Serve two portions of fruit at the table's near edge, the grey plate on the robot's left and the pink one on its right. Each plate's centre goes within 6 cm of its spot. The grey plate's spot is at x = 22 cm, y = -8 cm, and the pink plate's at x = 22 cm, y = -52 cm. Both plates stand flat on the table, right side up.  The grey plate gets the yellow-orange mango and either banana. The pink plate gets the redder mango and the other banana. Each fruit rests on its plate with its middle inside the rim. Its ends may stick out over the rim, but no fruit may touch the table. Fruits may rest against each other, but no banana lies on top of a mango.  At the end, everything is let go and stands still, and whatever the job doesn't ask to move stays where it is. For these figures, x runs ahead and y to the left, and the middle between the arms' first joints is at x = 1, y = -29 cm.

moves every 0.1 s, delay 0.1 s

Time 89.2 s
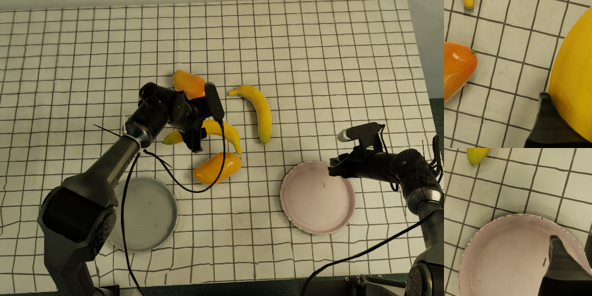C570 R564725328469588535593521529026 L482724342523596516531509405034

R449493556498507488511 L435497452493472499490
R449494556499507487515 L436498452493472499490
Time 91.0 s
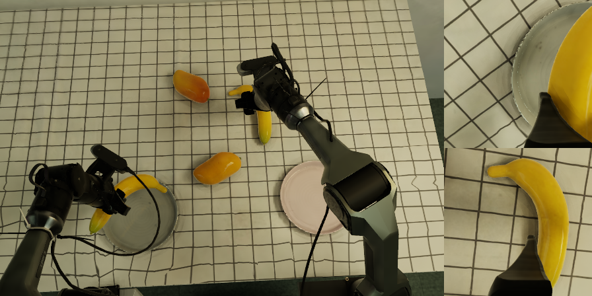C570 R525726364503595531598492515061 L436725303514599510583494444034

hold
R501510501 L501509500501500499490
R502520502500502500500 L501519500
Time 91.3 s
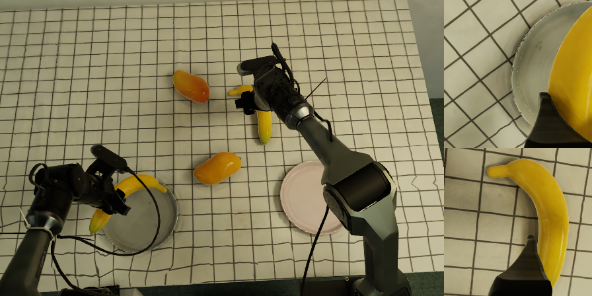C570 R525726364503595531598492515061 L437725302514599509583493444034

R502531504 L502529502
R503539505 L503535504
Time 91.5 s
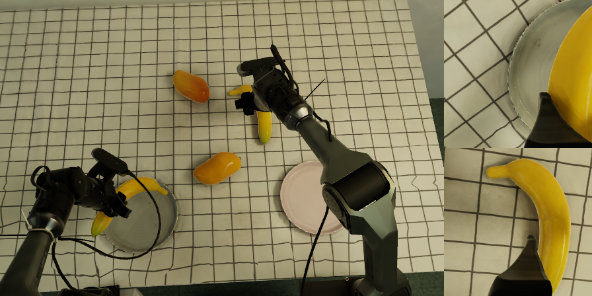C570 R525729365503595532599492515061 L437728302515598509583493445034

R503539505 L503534505
R503535506 L503531505
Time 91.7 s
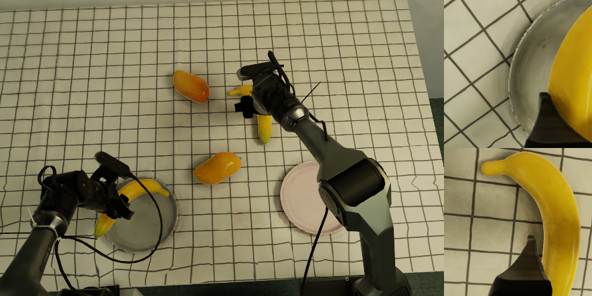C570 R525735365504595531599492514061 L437734302515598510584493446034

R504525505 L503523505
R505517504 L503517504
